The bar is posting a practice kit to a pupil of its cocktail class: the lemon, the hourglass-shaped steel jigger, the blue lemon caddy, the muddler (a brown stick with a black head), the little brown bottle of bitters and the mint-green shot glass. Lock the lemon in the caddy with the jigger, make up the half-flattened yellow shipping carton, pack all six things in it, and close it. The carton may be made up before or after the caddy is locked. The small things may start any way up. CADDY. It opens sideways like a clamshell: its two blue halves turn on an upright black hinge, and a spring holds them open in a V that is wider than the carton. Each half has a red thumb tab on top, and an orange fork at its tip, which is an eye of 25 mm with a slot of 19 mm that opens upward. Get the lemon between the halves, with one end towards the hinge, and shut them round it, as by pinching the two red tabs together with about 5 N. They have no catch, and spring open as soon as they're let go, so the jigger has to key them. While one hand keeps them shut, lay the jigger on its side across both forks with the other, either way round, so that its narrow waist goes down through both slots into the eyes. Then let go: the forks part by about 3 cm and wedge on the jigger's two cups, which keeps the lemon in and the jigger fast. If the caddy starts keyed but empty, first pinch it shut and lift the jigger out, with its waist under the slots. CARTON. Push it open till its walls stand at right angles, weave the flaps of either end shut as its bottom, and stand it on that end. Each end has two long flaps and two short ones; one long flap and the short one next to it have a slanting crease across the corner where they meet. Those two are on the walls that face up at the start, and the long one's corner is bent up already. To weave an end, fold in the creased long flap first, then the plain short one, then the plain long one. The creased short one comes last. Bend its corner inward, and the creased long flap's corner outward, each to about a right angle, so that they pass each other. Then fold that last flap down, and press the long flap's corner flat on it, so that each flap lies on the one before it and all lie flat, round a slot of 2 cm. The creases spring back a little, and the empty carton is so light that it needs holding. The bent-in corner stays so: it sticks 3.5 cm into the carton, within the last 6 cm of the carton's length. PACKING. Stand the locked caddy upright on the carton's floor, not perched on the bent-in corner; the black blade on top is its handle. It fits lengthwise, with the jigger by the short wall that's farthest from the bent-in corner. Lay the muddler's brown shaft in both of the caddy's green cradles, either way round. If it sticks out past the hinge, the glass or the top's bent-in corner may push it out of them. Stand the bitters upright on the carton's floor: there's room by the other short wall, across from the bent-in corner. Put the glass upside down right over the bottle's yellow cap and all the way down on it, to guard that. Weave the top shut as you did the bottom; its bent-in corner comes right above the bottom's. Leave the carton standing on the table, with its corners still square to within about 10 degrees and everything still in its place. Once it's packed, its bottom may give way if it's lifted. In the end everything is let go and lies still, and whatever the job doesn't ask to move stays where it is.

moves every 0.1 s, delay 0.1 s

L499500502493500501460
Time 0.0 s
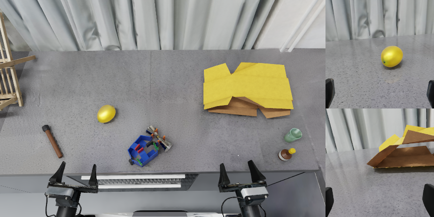C562 R565690297488503599598513511100 L428693296507505600599508492100

L499500505486499501460
L499495510483499501460
L500482513486499501469
L502474520488500501482
L502474525487500501494
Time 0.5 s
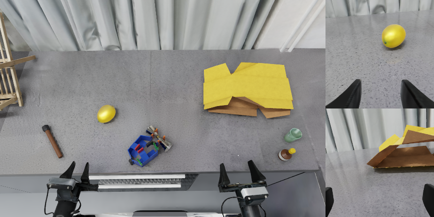C562 R565690297488503599598513511100 L427697299506528596599508492039

L502472531485500502500
L502471534484500502500
L514473528485503502500
L526476521487507501500
L531478506493509501500
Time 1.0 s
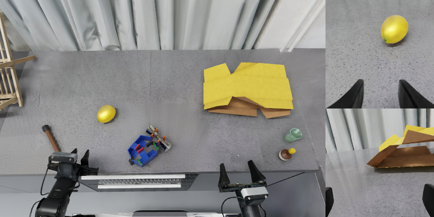C562 R565690297488503599598513511100 L430692309506552585599509488036

L529478495498509502500
L495472498501497500500
L460464505502485499500
L492472499499499502500
L535479490499515504500
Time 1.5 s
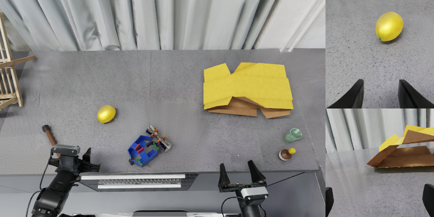C562 R565690297488503599598513511100 L431689309505560580599509488036

L577487481497530505500
L567486483500526505500
L556485492493521506500
L546486499486517508500
L541486503484516507500
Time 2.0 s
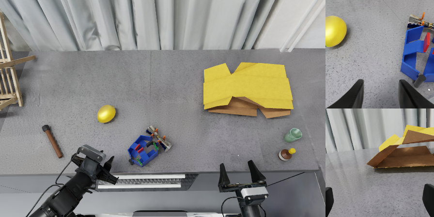C562 R565690297488503599598513511100 L457687303527570566587512451036

L537489502484516504500
L530490502488515501500
L527489502490514499500
L523487502493512497500
L521487501494511496500
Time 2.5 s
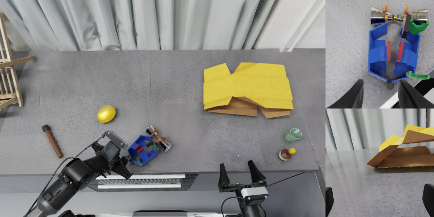C562 R565690297488503599598513511100 L469689304534583545576504435036

L514486500497507496500
L509485498499504497500
L505484497500502497500
L504484497500501497500
L504484497
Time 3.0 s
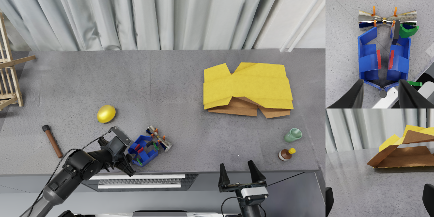C562 R565690297488503599598513511100 L472689305538584539571500430036

L503485497
L503485497
L503485497
L503485496
L503485496
L503485497
L503485497
L503485497
L503485496
L503485496
L503485497
L503485497
L503485497
L503485496
L503485496
L503485497
L503485497
L503485497
L503485497
L503485496
L508475498502502496500
L512466500504503494500
L515477504503502494500
L518493507502502495500
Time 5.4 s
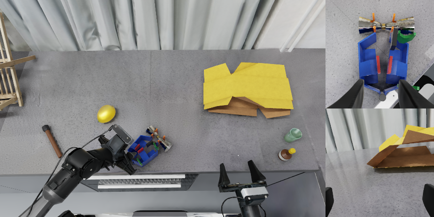C562 R565690297488503599598513511100 L474686306539583540571500430036

L515496504501502496500
L514499504502502496500
L514500504502502497500
L514500504502502497500
L513498504501501496500
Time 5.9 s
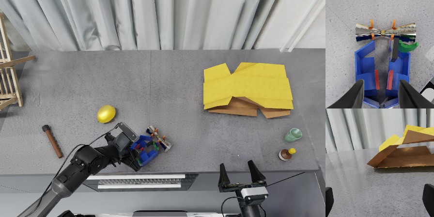C562 R565690297488503599598513511100 L478691310540582540570500429036

L511495503502501496500
L511493501502501496500
L510492500502501496500
L509492500501501497500
L509491501501501497500
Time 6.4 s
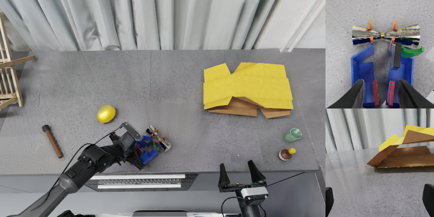C562 R565690297488503599598513511100 L480696312541582540570500429036

L509491501501501496500
L508488500502501496494
L507486498502501496494
L506485497502501496488
L506484497501501497488
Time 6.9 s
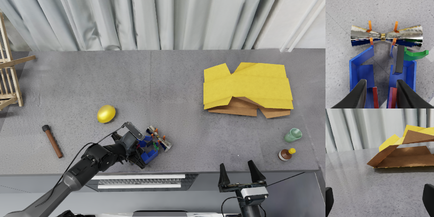C562 R565690297488503599598513511100 L481698313541582540570500429028

L505484497501501497488
L505484497501501497488
L505484497501501497490
L505484497501501497492
L505484497501501497493
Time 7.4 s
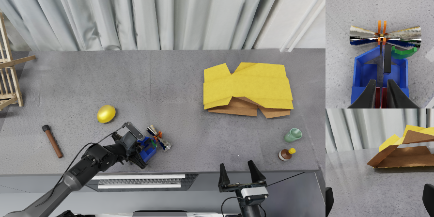C562 R565690297488503599598513511100 L481698313541582540570500429010

L505484498501501497494
L504486499502501497495
L503488500502500497495
L503489501503500497504
L503489501503500497500
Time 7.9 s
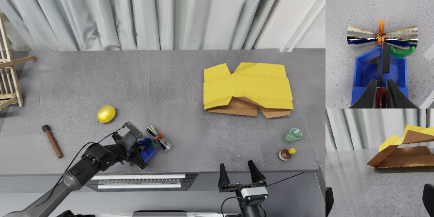C562 R565690297488503599598513511100 L482697312541583539570499428009

L502489501503500497500
L502489501503500497500
L502489501503500497500
L502489501503500497500
L502489501503500497500
L502491502502500498500
L502494502
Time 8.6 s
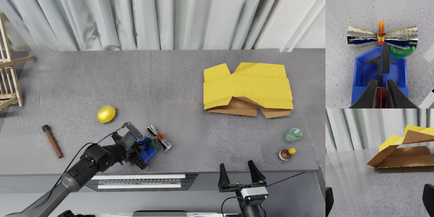C562 R565690297488503599598513511100 L482695312542582539570499428009

L502496502
L502496502
L502496502
L501496502
L501496502
L501496502
L501496502
L502496502
L501497502
L501498501
hold
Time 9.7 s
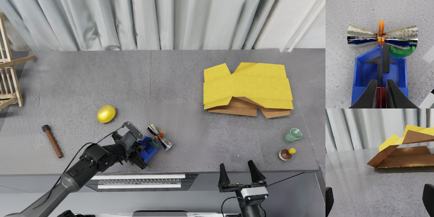C562 R565690297488503599598513511100 L482694312543581540570499428009

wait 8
R499502502491500499464
R498505504482500498464
R498502509479500498479
R498495513482500498500
R498492519484500497500
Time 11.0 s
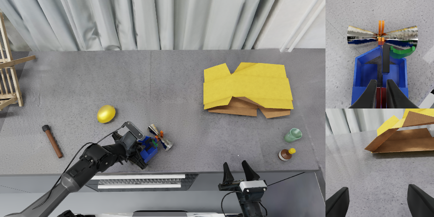C562 R564693299488524596599514509065 L483694312543581540569499428009

R498491524484500497500
R497490528482500497500
R497490530481500497500
R488492531482496496500
R479494532483493496500
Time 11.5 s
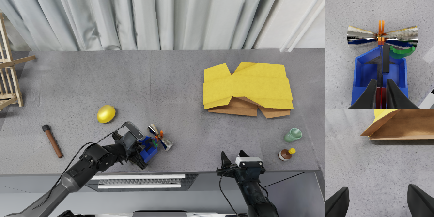C562 R563692308489547587599513506065 L483694312543581540569499428009

R463498525480485493500
R451500518477479491500
R440502508476473487500
R434504500476470485500
R436504495478472484500
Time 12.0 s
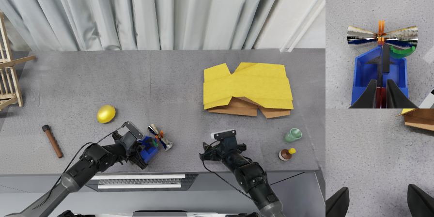C562 R544694317476575562596506528065 L483694312543581540570499428009

R440502494480473484500
R450500495484478485500
R457498495488481486500
R466496495491484488500
R472495496493486489500
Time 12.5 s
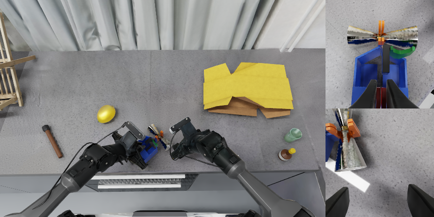C562 R516698317477592531580501560065 L483694312543581540570499428009

R478494496495489491500
R482493496496491492500
R493490495498494495500
R502488493499496496500
R508486493500498497500
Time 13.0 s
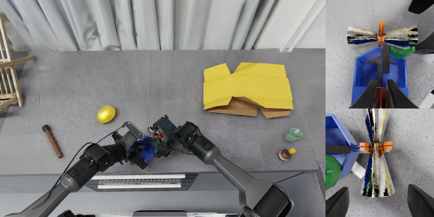C562 R506701319480595523574499568065 L483694312543581540570499428009

R509485492
R510485492
R510485492
R510485492
R510485493
R510485492
R509486493
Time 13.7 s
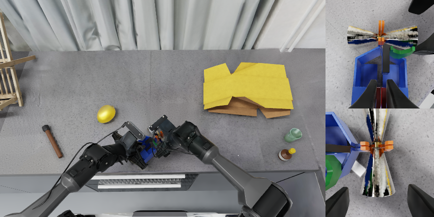C562 R507701318482596522573498568065 L483694312543581540570499428009

R507486494
R507486494
R507486494
R507486494
R507486494
R506488496
R504493498
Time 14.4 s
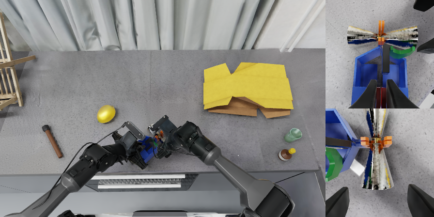C562 R508699317482596523573497568065 L483694312543581540570499428009

R502497499
hold
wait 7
R495503504500500501500
R490505507501499502500
R491516508
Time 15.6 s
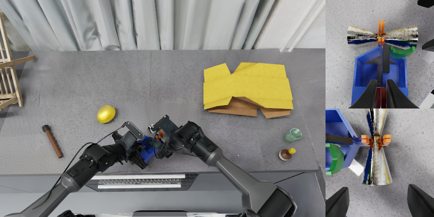C562 R508697317482595523572497569065 L483694312543581540570499428009

R493526507
R496525504
R498525502
R498524502
R498524502
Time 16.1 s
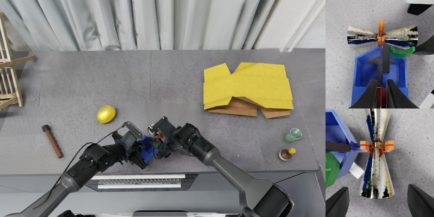C562 R507703319481595525571497570065 L483694312543581540570499428009

R499522502
R499520502
R500518502
R500516502
R500516502
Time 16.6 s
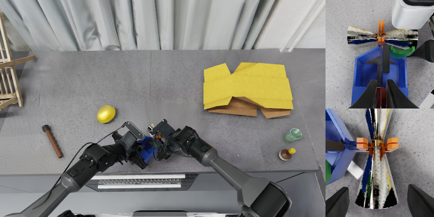C562 R507708319480595524571497570065 L483694312543581540569499428009

R500516502
R500515501
R500513501498501500492
R500510501498501500492
R500509501499501500485
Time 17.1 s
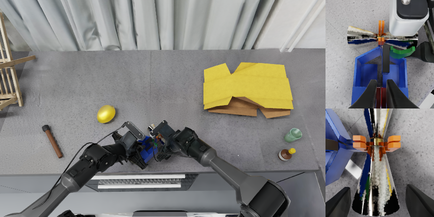C562 R507711319481595524571496570059 L483694312543581540569499428009

R500508501499502501485
R500508501499502501485
R500508501498502500485
R500508500498502500492
R500508500498502500492
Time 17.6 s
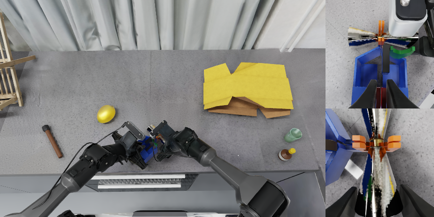C562 R507711319480595525571496570046 L483694313543581540569499428009

R500507500498502500492
R500507500
R500508500
R500508500
R500508500
R500508500
R500507500
R500507500
R500507500
R501507500
R501507501
R501507500
R501506500
R501506500
R501506501
R501507500
R501507500
R501506501
R501507500
R501506500
R501507500
R501506500
R501506500
R501507500
R501506500
R501509500
R501511500498502500490
R501508499498502500490
R502505498497503500490
R502502498497503499490
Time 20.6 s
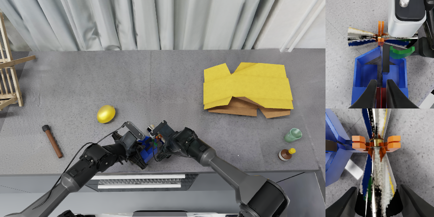C562 R506711319480595524571497570046 L483694312543581540570499428009

R502500497497503499490
R502497497498502499490
R501493498
R500490499
R499487499
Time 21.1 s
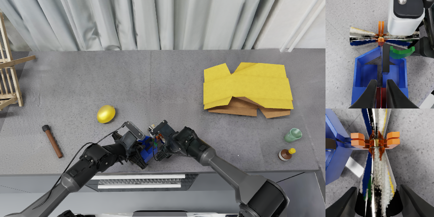C562 R507711319482596523573498568046 L483694313543581541570499428009

R499486500
R498485500 L499502499
R498483500 L499502499
R498483500 L499502499
R498479500 L499502499
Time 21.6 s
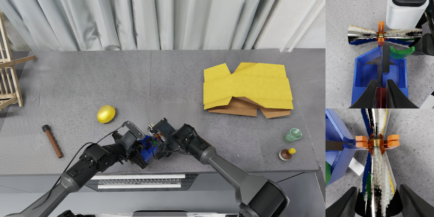C562 R507707319483596522573498568046 L483694313543580541570499428009

R498474499502500502490 L499502499
R498471499502500502490 L499502499
R498470499502500503490 L499502499
R500461497506500506490 L499502499
R503453493510500509485
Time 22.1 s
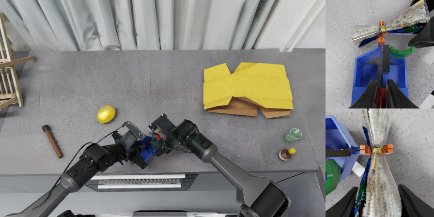C562 R506699320481595523573498568043 L483694313543581540569499428009

R507439488514500513492
R510431485517500515492
R518446476514499512492
R525464469510499509490
R527486467505499504490
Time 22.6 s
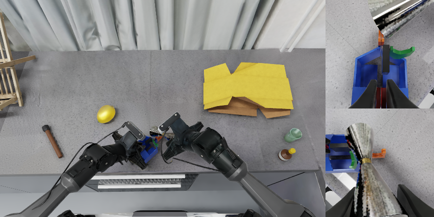C562 R511678313467586538574498567042 L483694312543581540569499428009

R526500468
R522509473500500499490
R519513477498500498490
R510509488
R502504496
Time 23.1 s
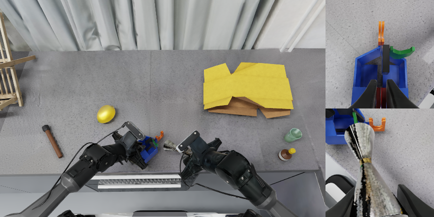C562 R523678300467586538573498568041 L483694312543581540569499428009

R497500502
R496500503
R496500503
R496500503
R496500503
R496500503
R496500503
R497500503
R498500503
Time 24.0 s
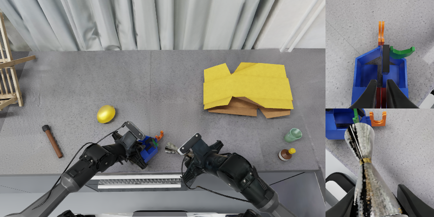C562 R523679299467587538573498568041 L483694313543581540569499428009

R498500503
R498500503
R498500503
R498500503
R498500503
R498501503
R499501502
R499501502
hold
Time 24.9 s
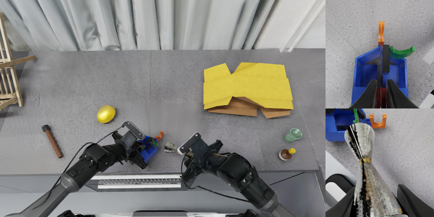C562 R523678300467586539573498568041 L483694313543581540569499428009

hold
hold
L500500500500500500517
L500500500500500500517
L500500500500500500510
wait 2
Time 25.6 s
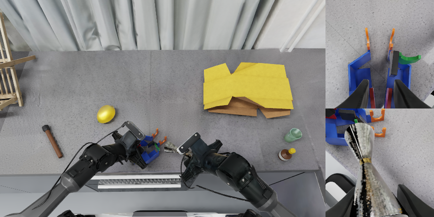C562 R523679300467586538573498568041 L483694313543580541569499428026

hold
hold
L499501499500500500517
L499501499500500500517
L500501499500500500509
hold
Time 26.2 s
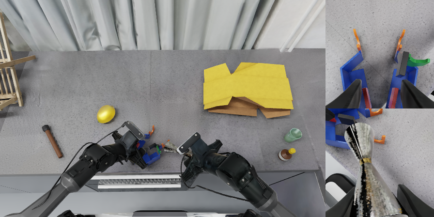C562 R523679300467586538573498568041 L483694313543580541569499428043

hold
hold
hold
L500501499500500500517
L500501499500500500517
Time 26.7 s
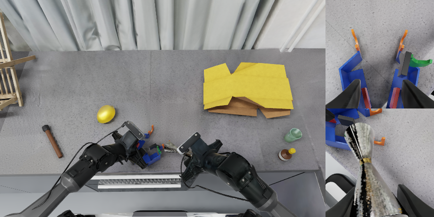C562 R523679300467586539574498568041 L483694313543580541570499428047

L500501499500500500508
hold
L499501498
L499501498
L500501498
